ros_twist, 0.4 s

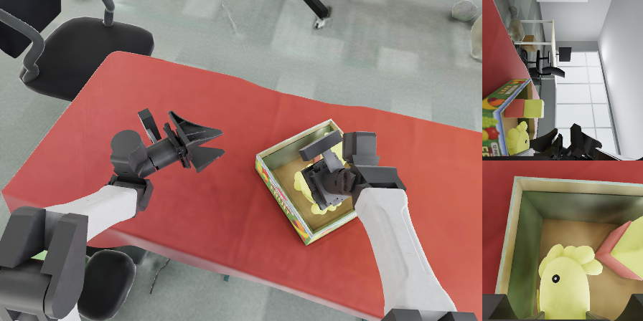R 505 -104 75, 37 37 -85, 75 -66 4, 40. L 504 155 195, 75 -66 1, 0 2 100, 74. Camera 151 2 770, 49 14 -86, 28 -96 0

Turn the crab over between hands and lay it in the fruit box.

right_twist: {linear: {x: -0.004, y: -0.004, z: -0.043}, angular: {x: -0.01, y: 0.08, z: 0.00}}
right_gripper: {position: 0.000}
left_twist: {linear: {x: 0.000, y: 0.000, z: -0.001}, angular: {x: -0.01, y: 0.01, z: 0.00}}
left_gripper: {position: 0.074}
